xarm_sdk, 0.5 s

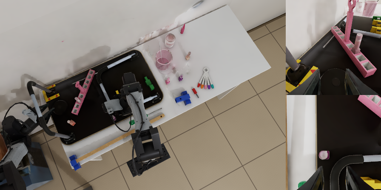R 279 -213 115, 7 57 -82, 100 -5 5, 32. L 441 74 99, 41 -87 -26, -91 -42 0, 36. Camera 15 -224 1249, 23 -12 -97, -45 -89 0
right.set_servo_cartesian([278.8, -212.5, 115.1, 176.6, -34.8, 89.1])
right.set_gripper_position(280)
left.set_servo_cartesian([441.4, 73.9, 98.7, 179.7, -74.9, -64.6])
left.set_gripper_position(310)

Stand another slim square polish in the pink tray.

right.set_servo_cartesian([263.1, -213.5, 111.6, 180.1, -34.8, 88.1])
right.set_gripper_position(279)
left.set_servo_cartesian([441.3, 73.7, 98.8, 179.7, -74.9, -64.7])
left.set_gripper_position(315)
